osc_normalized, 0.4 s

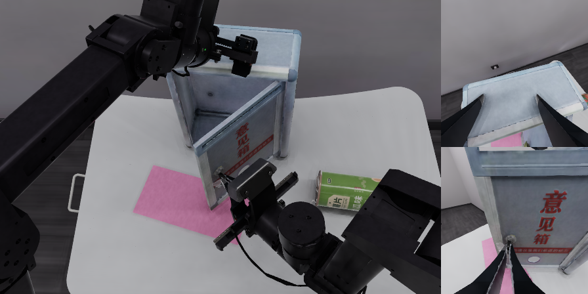R 312 45 141, 73 67 -16, 68 -74 -1, 4. L 484 54 291, 65 -28 -70, -39 -92 1, 87. Camera -4 -1 845, 48 7 -88, 2 -100 -7

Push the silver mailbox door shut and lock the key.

[0.188, 0.168, -0.005, -0.016, -0.011, -0.436, 1.00, 0.002, 0.001, -0.001, -0.005, 0.001, 0.000, -0.99]
